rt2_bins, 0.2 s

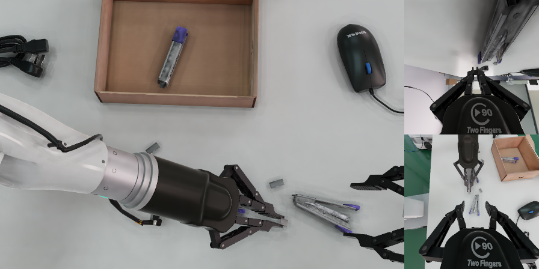R 383 -193 107, 14 66 -74, 98 -21 0, 60. L 380 -99 22, -14 -75 -64, 98 -19 0, 8. Camera 299 -2 847, 25 1 -97, 0 -100 -1

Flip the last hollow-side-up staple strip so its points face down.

0 128 128 128 128 128 128 100 128 128 125 128 126 128 244
